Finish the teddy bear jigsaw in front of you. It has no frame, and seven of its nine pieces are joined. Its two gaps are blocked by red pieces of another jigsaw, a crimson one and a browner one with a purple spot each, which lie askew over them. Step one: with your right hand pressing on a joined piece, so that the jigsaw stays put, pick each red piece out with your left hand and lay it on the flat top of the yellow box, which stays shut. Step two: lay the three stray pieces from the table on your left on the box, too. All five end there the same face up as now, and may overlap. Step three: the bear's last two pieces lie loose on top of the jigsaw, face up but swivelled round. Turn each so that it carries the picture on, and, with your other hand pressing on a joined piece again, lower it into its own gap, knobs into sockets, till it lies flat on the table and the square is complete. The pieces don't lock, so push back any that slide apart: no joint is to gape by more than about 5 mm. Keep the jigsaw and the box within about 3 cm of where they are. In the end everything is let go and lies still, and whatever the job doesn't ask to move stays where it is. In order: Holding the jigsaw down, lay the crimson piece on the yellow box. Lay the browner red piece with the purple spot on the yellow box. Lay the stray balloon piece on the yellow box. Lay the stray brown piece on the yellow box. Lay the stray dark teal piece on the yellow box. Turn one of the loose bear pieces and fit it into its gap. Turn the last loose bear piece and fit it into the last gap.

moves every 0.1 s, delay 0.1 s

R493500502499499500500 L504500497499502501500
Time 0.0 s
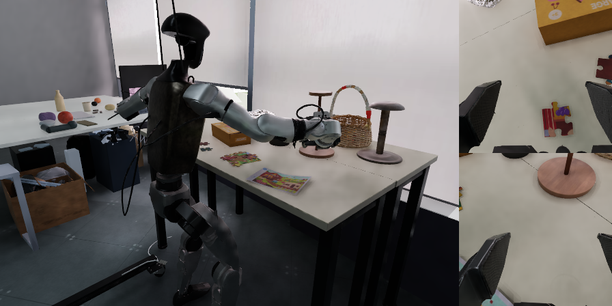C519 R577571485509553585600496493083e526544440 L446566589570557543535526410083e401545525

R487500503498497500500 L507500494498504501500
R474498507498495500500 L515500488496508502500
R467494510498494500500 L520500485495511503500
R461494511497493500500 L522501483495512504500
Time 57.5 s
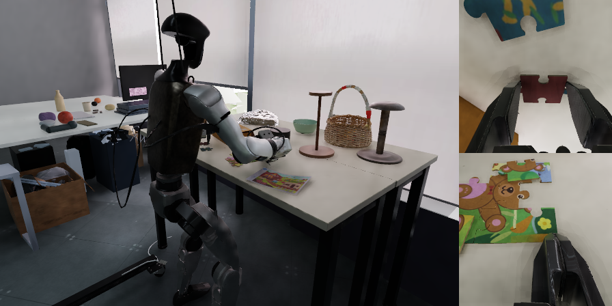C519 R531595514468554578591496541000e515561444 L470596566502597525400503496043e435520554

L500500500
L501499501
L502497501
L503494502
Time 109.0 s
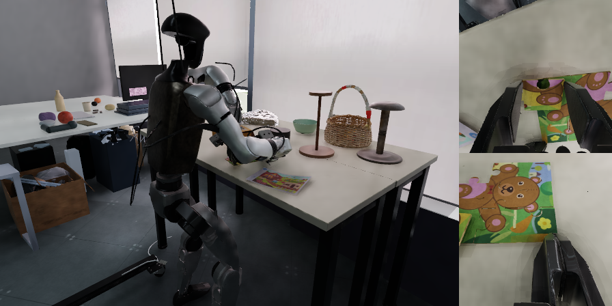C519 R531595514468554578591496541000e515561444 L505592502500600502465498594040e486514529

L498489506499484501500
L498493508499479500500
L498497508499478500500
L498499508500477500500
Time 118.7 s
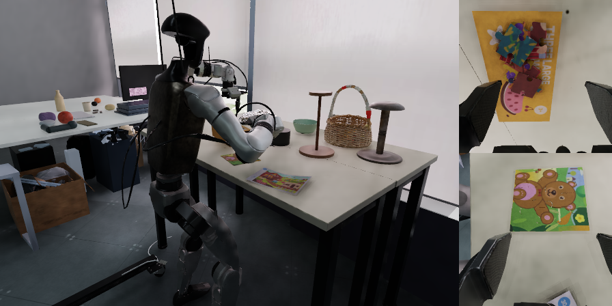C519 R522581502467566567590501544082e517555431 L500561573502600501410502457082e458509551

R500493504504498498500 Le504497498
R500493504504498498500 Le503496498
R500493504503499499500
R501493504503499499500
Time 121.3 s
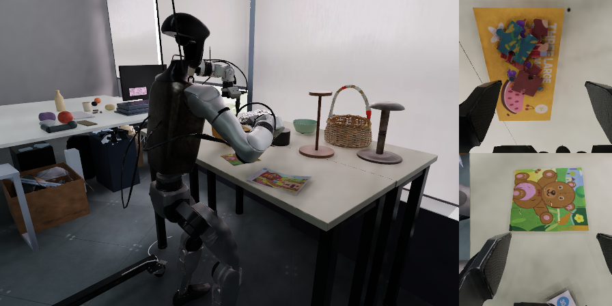C519 R522581502467566567590500544082e517555431 L500561574502600500410502456082e458509551

R500493504503499499500
R500493504503499499500
R499493504503499499500
R499493505503498498500
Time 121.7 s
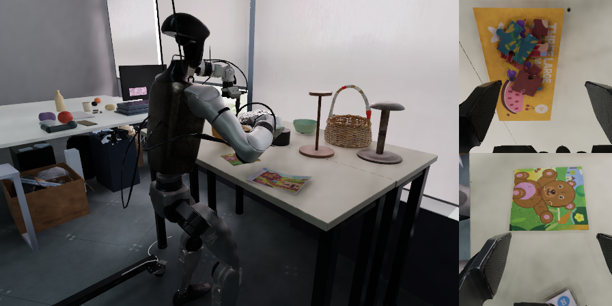C519 R522581502467566567590501544082e517555431 L500561574502600500410502456082e458509551

R499492505504498498500
R500493504503498499500
R500493504504499499500
R500493504503499499500
R501493505503499498500
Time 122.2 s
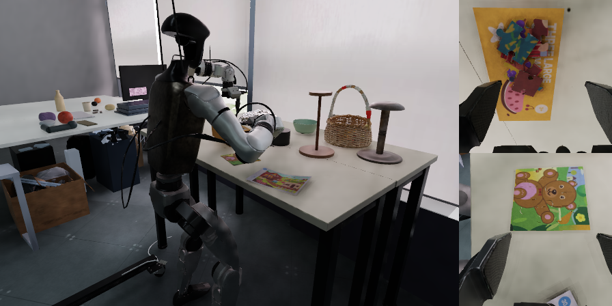C519 R522581502466566567590501544082e517555431 L500561574502600500410502456082e458509551

done
